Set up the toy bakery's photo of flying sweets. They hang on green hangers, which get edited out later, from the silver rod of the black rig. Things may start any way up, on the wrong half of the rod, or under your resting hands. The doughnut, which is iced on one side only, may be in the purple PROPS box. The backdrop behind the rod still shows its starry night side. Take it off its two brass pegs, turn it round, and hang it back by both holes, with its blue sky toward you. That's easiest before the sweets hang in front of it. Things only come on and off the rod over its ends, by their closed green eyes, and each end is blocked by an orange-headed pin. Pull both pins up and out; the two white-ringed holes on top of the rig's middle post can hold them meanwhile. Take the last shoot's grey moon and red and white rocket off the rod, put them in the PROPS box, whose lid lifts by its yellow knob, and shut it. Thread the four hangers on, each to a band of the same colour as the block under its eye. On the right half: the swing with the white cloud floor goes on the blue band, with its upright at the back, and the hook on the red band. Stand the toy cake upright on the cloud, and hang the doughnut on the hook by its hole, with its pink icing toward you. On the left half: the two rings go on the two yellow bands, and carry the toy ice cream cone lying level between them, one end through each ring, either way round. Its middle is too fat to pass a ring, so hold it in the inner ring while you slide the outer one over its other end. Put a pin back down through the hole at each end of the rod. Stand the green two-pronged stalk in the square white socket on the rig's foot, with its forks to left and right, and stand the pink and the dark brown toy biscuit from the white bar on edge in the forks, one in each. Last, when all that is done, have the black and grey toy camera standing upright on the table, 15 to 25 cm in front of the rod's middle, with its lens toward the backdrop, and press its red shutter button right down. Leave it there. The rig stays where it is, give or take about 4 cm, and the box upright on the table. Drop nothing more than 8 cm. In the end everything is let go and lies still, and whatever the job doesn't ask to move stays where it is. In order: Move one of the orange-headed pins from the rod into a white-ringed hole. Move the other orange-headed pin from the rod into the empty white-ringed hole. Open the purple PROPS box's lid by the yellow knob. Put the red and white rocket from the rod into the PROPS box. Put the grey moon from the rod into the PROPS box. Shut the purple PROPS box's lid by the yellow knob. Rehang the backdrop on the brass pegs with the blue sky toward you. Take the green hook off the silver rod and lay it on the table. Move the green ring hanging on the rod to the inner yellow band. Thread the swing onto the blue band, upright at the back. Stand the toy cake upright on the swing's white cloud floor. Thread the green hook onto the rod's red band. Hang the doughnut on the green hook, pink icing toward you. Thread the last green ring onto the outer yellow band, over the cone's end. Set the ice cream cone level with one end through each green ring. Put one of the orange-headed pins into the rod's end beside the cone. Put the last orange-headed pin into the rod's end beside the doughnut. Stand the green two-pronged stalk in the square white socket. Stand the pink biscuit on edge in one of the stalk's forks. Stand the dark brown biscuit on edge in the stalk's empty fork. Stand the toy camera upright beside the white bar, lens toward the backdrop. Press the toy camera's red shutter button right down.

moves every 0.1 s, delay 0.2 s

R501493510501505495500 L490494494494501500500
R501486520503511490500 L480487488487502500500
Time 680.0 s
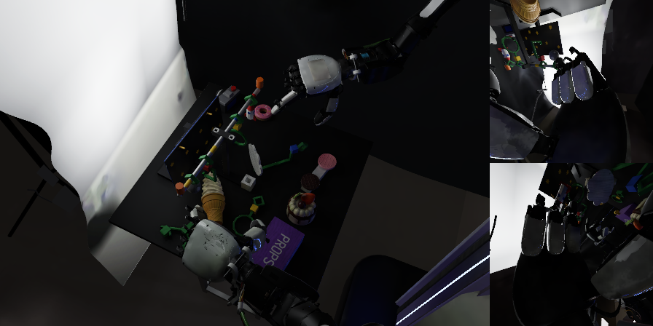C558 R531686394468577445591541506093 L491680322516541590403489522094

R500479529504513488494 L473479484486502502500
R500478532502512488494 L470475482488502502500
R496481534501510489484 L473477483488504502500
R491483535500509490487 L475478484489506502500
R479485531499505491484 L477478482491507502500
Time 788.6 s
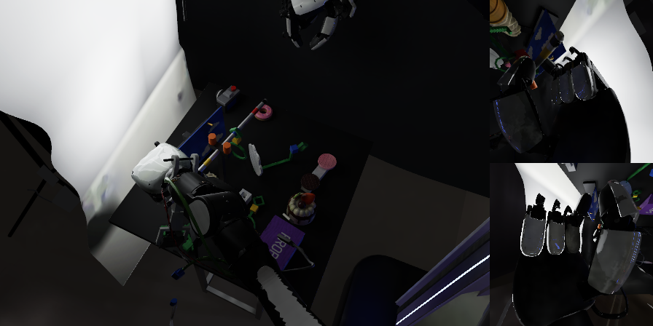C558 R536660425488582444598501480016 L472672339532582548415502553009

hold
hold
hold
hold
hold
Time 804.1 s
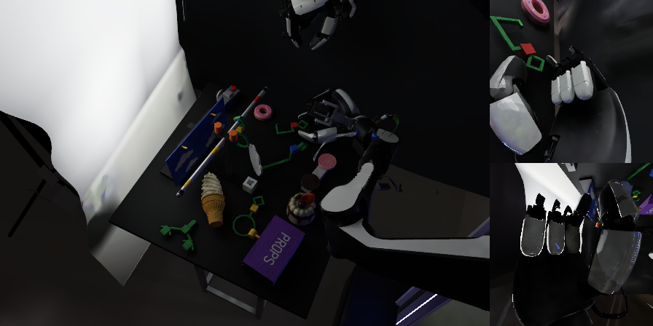C558 R536660425488582444598501480016 L538707403426567503506501600030

L503501502
L502499502
L502499502
L502499502
L502499502
L502499501
hold
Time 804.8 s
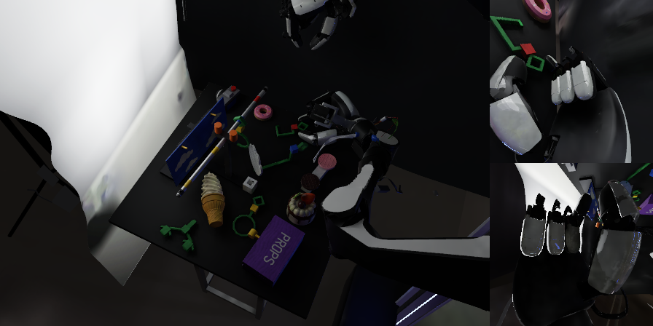C558 R536660425488582444598501480016 L538709403426568503506502600030

hold
hold
L500500500500500500514
L500500500500500500506
hold
hold
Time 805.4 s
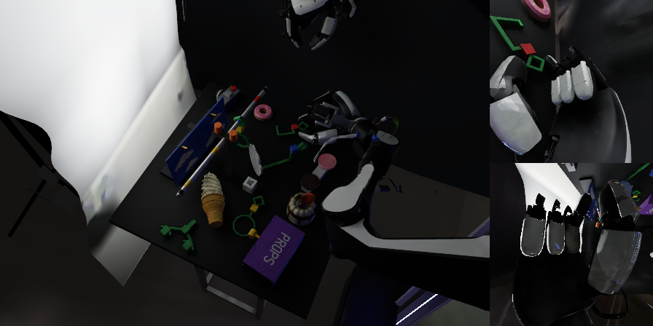C558 R536660425488582444598501480016 L539709403426568503506502600030

hold
hold
L513498499500500500519
L526495498500500499519
L530493499502500496515
L528492500504499494510
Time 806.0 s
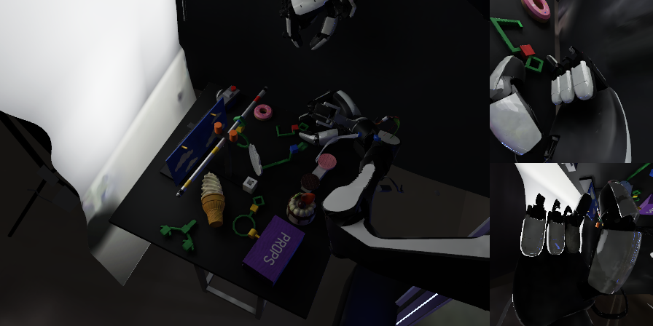C558 R536660425488582444598501480016 L540708403426567503505501600036

L508486498507496491507
L491480497509493488505
L474468495511491488505
L464460492511490489500
L460457488511490489500
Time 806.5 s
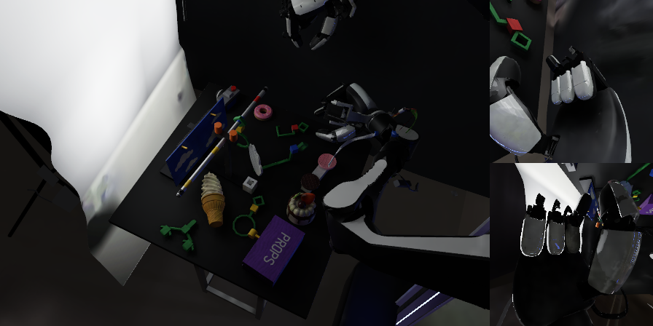C558 R536660425488582444598501480016 L548703403438578507500490600045

L461456487511490489500
L463454487510489489500
L467453489510489488500
L470451493509488488500
L472450495508487489500
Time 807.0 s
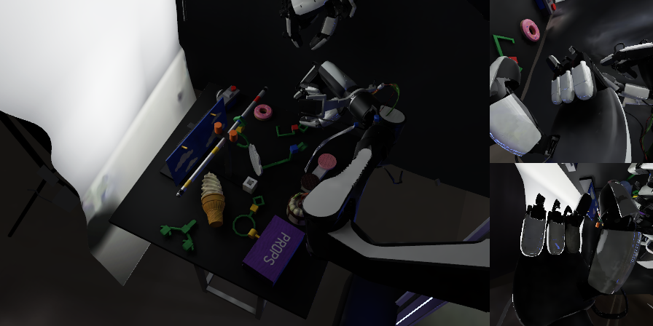C558 R536660425488582444598501480017 L533683399455588513479475595045

L472456498506485489500
L473462500504485489500
L472475497501484489500
L471483493500483490500
L470493485499483490500
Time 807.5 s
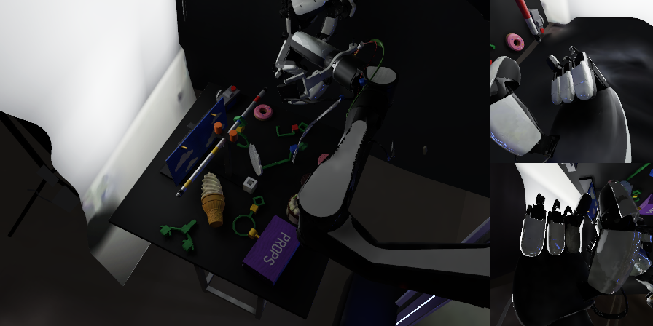C558 R536660425488582444598501480017 L522664397471595513454474585046

L470498480498483489500
L478499485499489493500
L478499485499490494500
L481501484499490493500
L481501484499490493500
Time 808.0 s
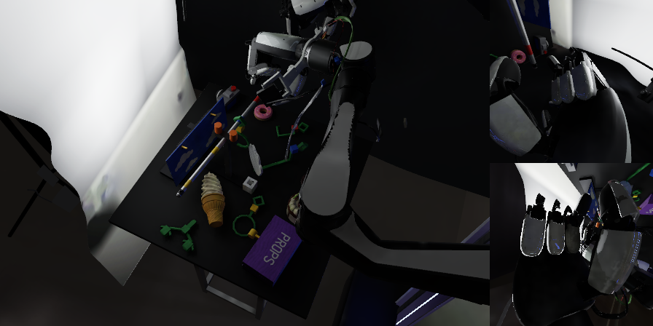C558 R536660425488582444598501480017 L510662391484599506432485571046

L485499488499492496500
L488500490499493497500
L490501491499494497500
L490501492499495496500
L491500493499495497500
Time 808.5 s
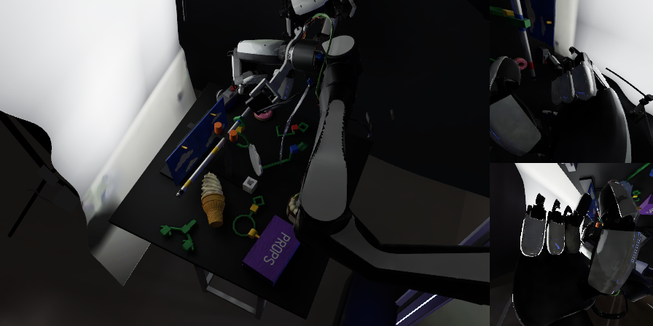C558 R536660425488582444598501480017 L505662386492600502423492563046

L491500493499495497500
L492500493499495497500
L492500493500496497500
L493500494500497498500
L495500496
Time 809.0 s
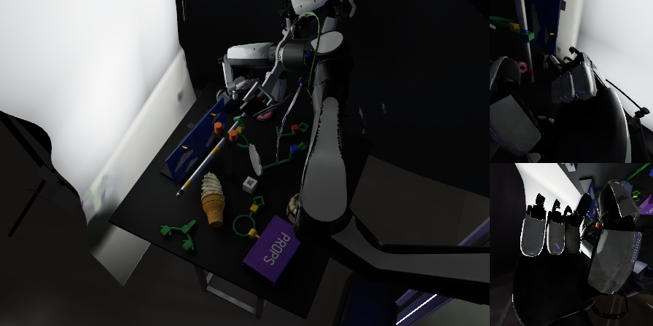C558 R536660425488582444598501480017 L502663383497600501418497557046

L497500498
L498500499
L498500499
L499499499
L499499499
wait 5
L499508497
L497514495
L497514494
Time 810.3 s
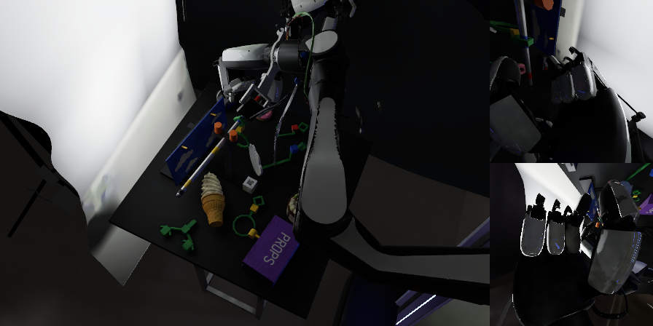C558 R536660425488582444598501480017 L500663382498600501417498555046

L498513494
L498511496
L498511495
L499508496
L499507497500500500496
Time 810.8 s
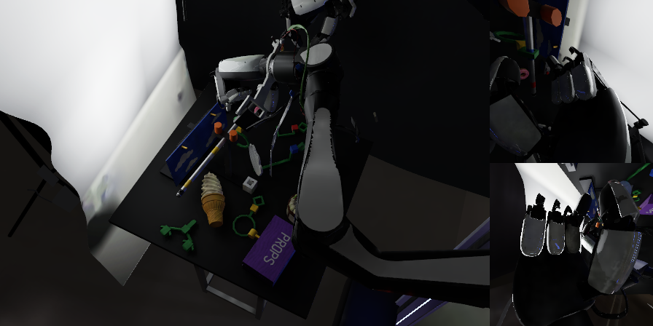C558 R536660425488582444598501480017 L498668380499600500416499555046

L499507497
L499508497
L499508496
L500506498
L501504499
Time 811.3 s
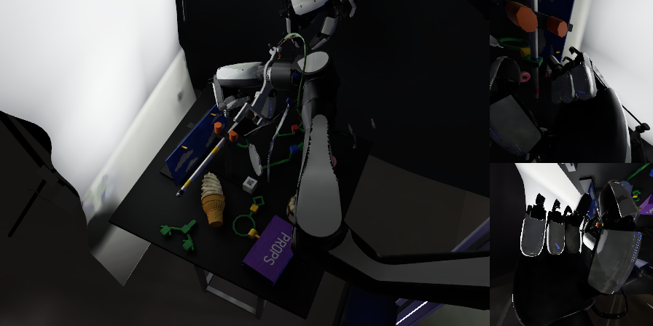C558 R536660425488582444598501480017 L498671378499600501416499554046

hold
hold
hold
hold
hold
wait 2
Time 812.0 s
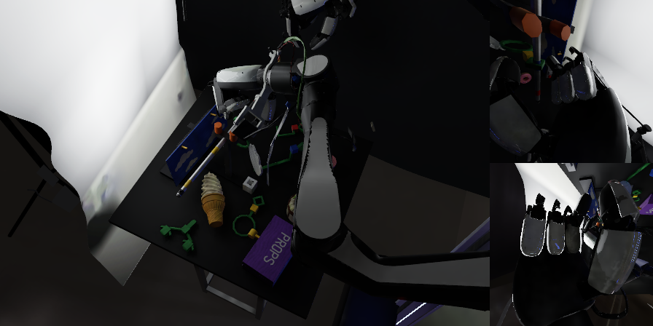C558 R536660425488582444598501480017 L498672378499600500416499555046

L501499501
L502498503
L502499502500500500470
L501499502500500500470
L501499501500500500480
L501499501500500500489
L501499501500500500489
L500499501500500500489
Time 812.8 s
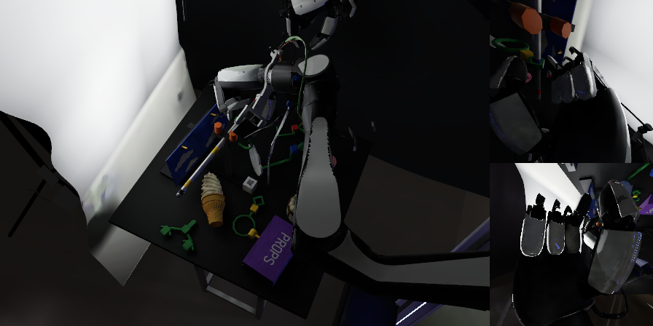C558 R536660425488582444598501480017 L498672378498600500417498555029

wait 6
L502499503503500504490
L504499506506500509490
L510500514504500507490
L515500522
L519499528
L519499529
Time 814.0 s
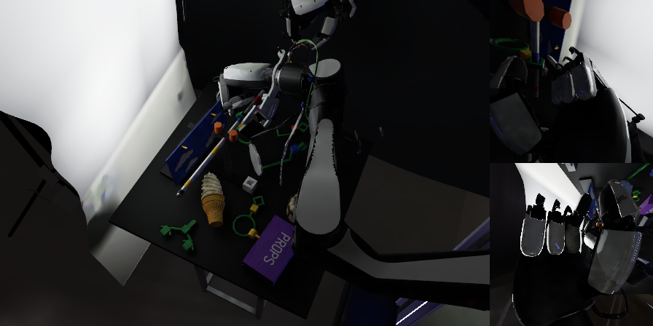C558 R536660425488582444598501480017 L499671382491599506416489553029

L519499529
L519500529
L520500529
L521500529
L521500529
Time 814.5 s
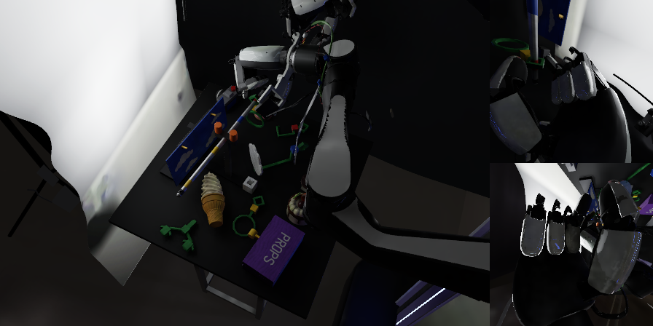C558 R536660425488582444598501480017 L507671394491599506416489554029

L521500529
L518497526503501497490
L515494523506501494490
L504485515511501490490
L493479507513501488490
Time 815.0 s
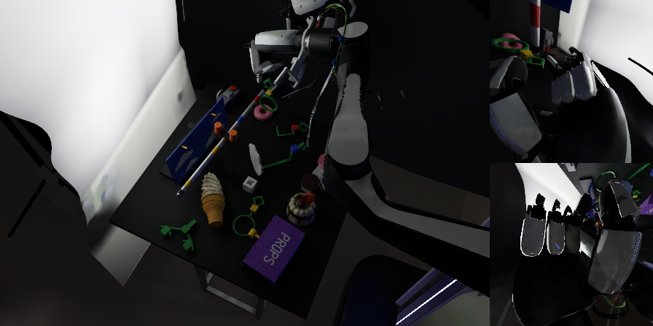C558 R536660425488582444598501480017 L516671406494599509416490554029

L468470500512500490490
L450464497509498493490
L441462491507497497490
L441463486505498499490
L452472480503499500490
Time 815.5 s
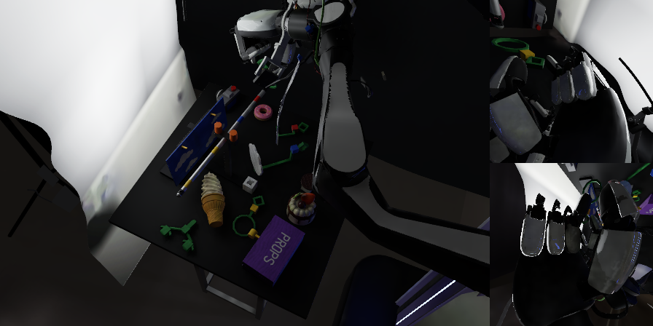C558 R536660425488582444598501480017 L508659410510596525416495555029

L462479477503499499490
L467483475502500499490
L479490484
L482492480
L482492473501501499490
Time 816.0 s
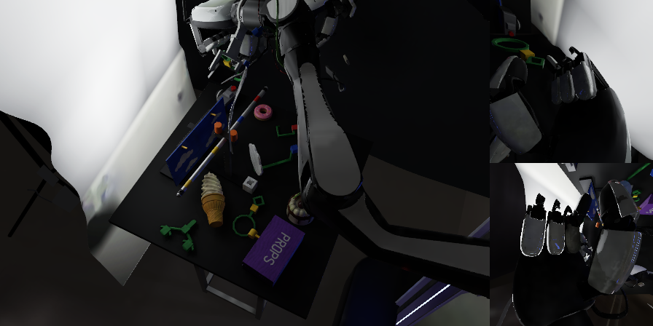C558 R536660425488582444598501480017 L489647402511595529416493554029

L479490467502502499490
L480492474
L481494471
L484495469
L484493465501501499490
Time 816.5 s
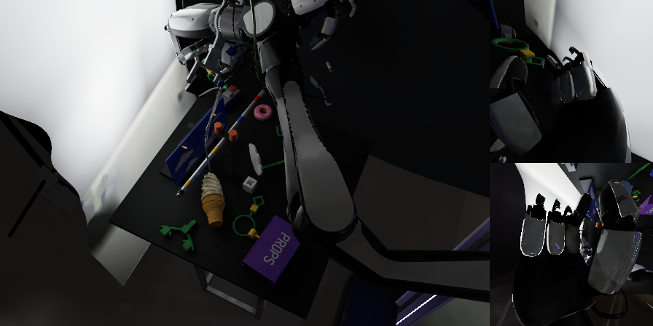C558 R536660425488582444598501480017 L481643391512595530417493555029

L485495472
L483495472500498500490
L483495469498499501490
L483493465499499502490
L485495473
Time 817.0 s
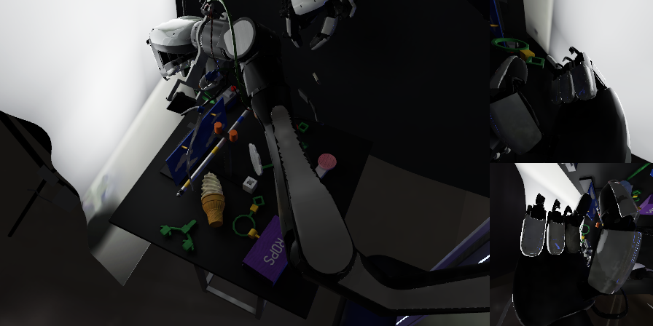C558 R536660425488582444598501480017 L476641380512595530418493556029

L485496472498497502490
L484495469496497502490
L484493466497498503490
L487496474498498502490
L487501472497497501490
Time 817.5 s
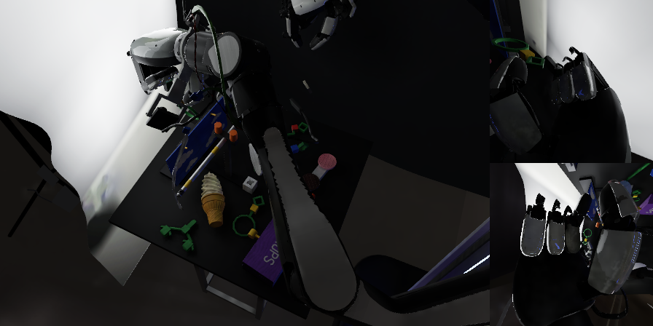C558 R536660425488582444598501480017 L468637366507596526417492556029

L487503468496498502490
L485503463496498502490
L488503472497498501490
L489508472497498501490
L489512470496500501490
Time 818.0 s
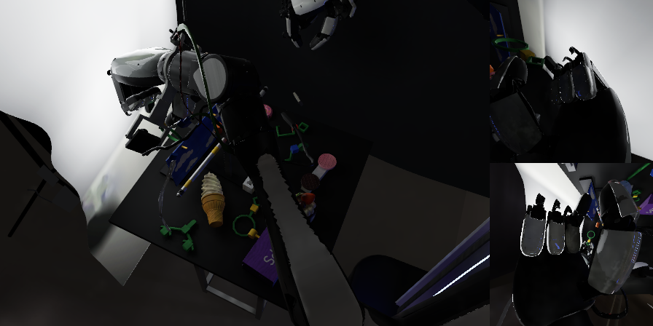C558 R536660425488582444598501480017 L462637352503598520416492554029

L487515465496500501490
L489513473
L491516473498498500490
L491519472497500501490
L490523468496500501490
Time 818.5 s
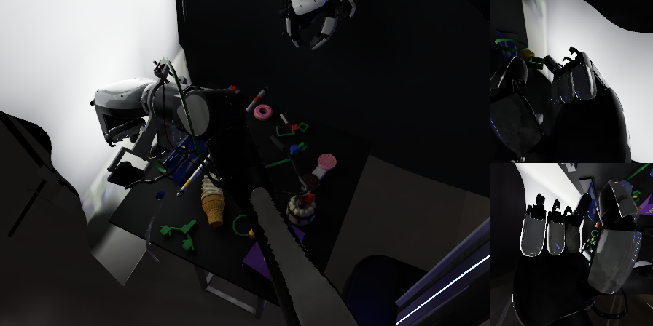C558 R536660425488582444598501480017 L457641340501599514416493554029

L492518474497498501490
L495521475497498501490
L497525476497499502490
L499531473496498502490
L498522477496498502490
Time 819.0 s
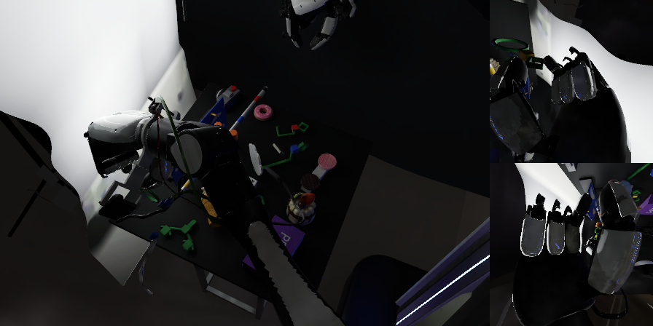C558 R536660425488582444598501480017 L454650329498600510416493554029

L507524487496499502490
L514526496498499503490
L518530499496501503490
L512519499496502502490
L510513500498502502490
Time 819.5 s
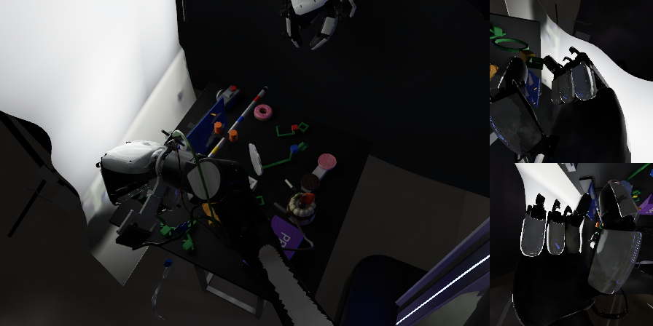C558 R536660425488582444598501480017 L456662324495600506414492551029

L511511503
L512512503
L510510503499501501490
L508507503
L507507502
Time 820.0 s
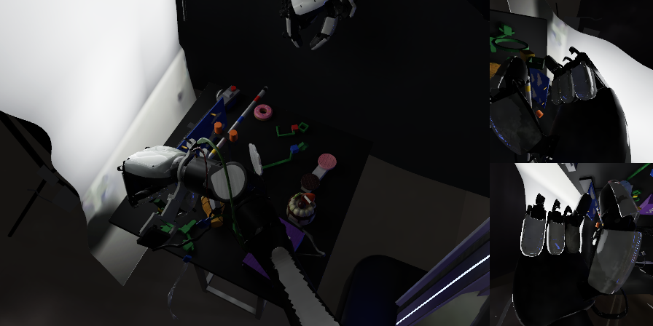C558 R536660425488582444598501480017 L461667325493600506415491553029

L507506502499501501490
L507506502
L507506502
L505505501500501501490
L503504500
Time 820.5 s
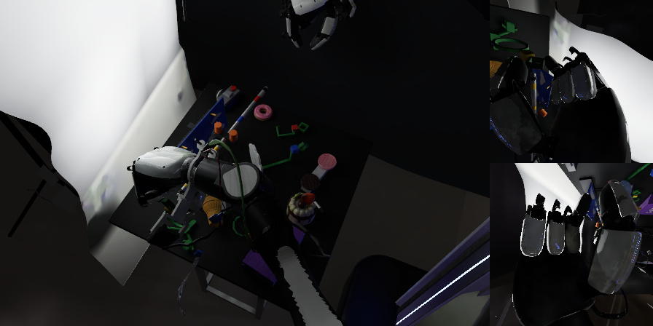C558 R536660425488582444598501480017 L464670327491599506416490553029

L502502499
L501501499
L500501498
hold
hold
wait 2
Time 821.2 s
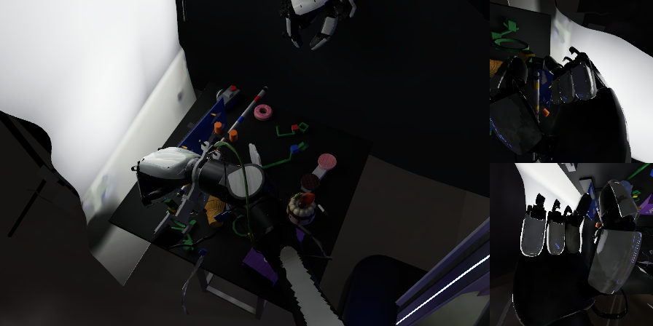C558 R536660425488582444598501480017 L465671327491599506416489553029

hold
L502500504
L504500508501501500490
L506500510
L507500511
L507499512
L507498513
L508498516
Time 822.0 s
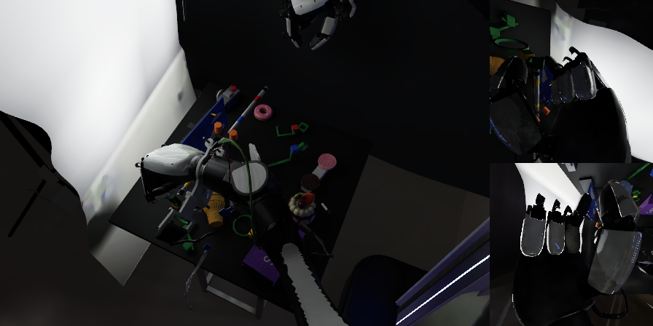C558 R536660425488582444598501480017 L467671329491599507417488554029

L509498517
L512499521
L514499523
L515499525
L515499525
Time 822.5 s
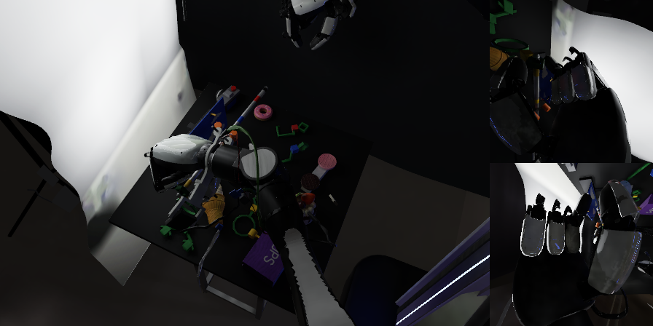C558 R536660425488582444598501480017 L471671335491599506416489553029

L514499524
L513498524
L513498524
L514498525
L509499517
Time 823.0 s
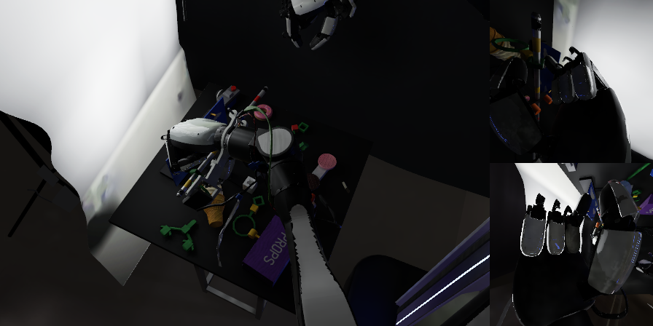C558 R536660425488582444598501480017 L477671345491599506417489554029

L508499515
L507499514
L507498514
L506498511
L505498509
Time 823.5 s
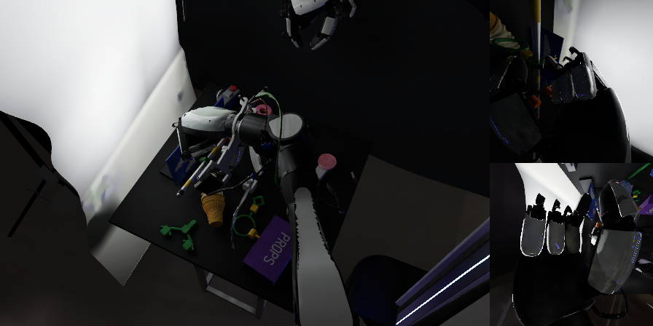C558 R536660425488582444598501480017 L481671351491599506417489554029

L504499508
L504499509
L505499509
L505499509
L504499509
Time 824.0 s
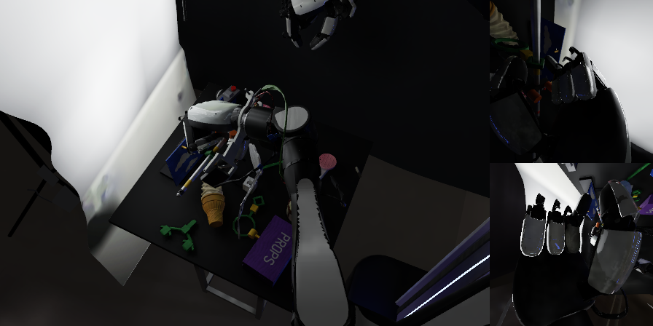C558 R536660425488582444598501480017 L483671355491599507417489555029

L502498506
L501498504
L500498502
L500498502
L500499501
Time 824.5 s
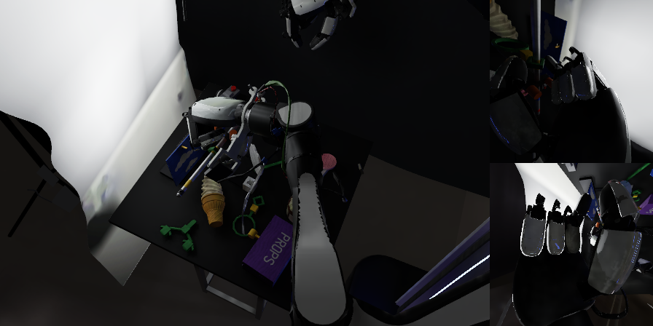C558 R536660425488582444598501480017 L485671357491599507417489555029

L500499501
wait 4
R498498515501506499500 L500500500501500500514
R496495530502511499500 L500499500501500500507
R494494532503511500500 L499500500
R495494532502512500500 L504492504500500500520
R496493534502514499500 L510483508500500499520
R496494529502512499500 L510482510500501500516
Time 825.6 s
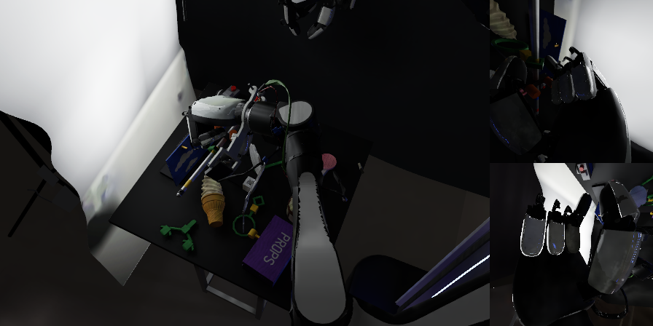C558 R535659435482584448595500468017 L485671358491599507417488554032

R496493529503512499500 L510481510499503500510
R497492532502514499500 L510479508497504499507
R497492527502511499500 L507481507498503499505
R497492527502511499500 L508482507496507499500
R497491530502514499500 L510482505491512498500
